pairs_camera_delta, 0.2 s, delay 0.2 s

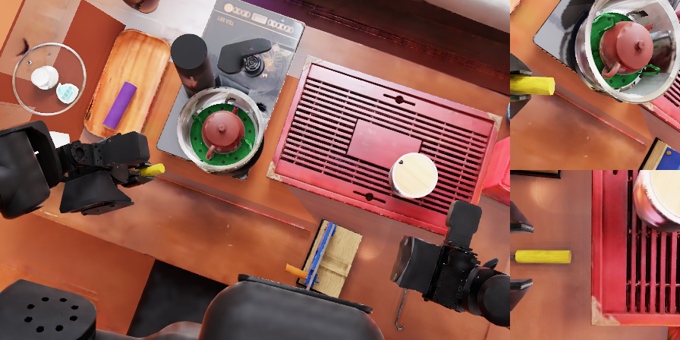R 332 186 1149, 4 6 100, 95 31 -6, 45. L -215 6 1133, 49 8 87, 18 97 -19, 17. Camera 1252, 0 -16 -99

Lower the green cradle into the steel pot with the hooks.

R: position x=+0 y=+0 z=+0 rotation rx=+0.0 ry=+0.0 rz=+0.0 grip=-1 | L: position x=-16 y=+28 z=+54 rotation rx=-1.9 ry=-16.2 rz=+0.5 grip=-17
